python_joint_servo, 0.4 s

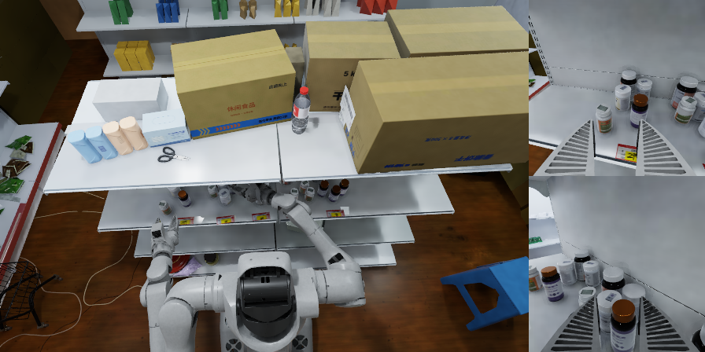R joints -39 -22 -31 -114 21 -40 14, 581 126 133, 60 72 -35, 76 -65 -1, 58. L joints 103 4 -39 -161 -37 50 5, 382 417 164, 86 19 -47, 21 -98 0, 62. Camera -159 4 1304, 55 -2 -84, -5 -100 -1
right.servo_j([-0.687, -0.377, -0.539, -1.984, 0.363, -0.696, 0.237])
right.gripper.move(0.058)
left.servo_j([1.791, 0.065, -0.674, -2.817, -0.653, 0.880, 0.091])
left.gripper.move(0.062)

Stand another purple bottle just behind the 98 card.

right.servo_j([-0.680, -0.384, -0.533, -1.973, 0.365, -0.683, 0.248])
